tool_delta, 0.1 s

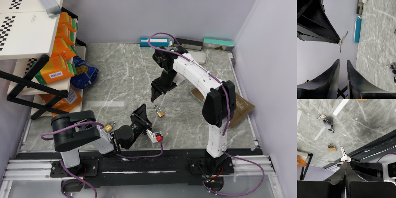R 62 778 475, -17 98 -13, 65 1 -76, 1. L 19 800 433, 61 0 79, 7 100 -6, 13. Camera 943, 4 86 52, 100 -4 0

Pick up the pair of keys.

R498500501500499500499 L502501501500500500501
